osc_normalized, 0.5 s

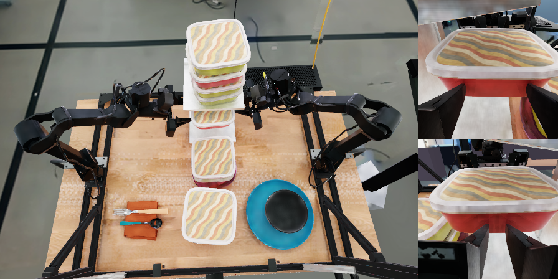R 188 -96 194, -6 96 -28, 100 5 -5, 17. L 177 71 201, 7 -96 -28, -100 -8 1, 65. Camera -256 16 968, 38 -2 -92, -4 -100 0

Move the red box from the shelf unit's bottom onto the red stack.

[-0.167, 0.011, 0.044, -0.001, -0.001, -0.009, 0.58, -0.160, 0.009, 0.039, -0.006, -0.011, -0.014, -0.64]
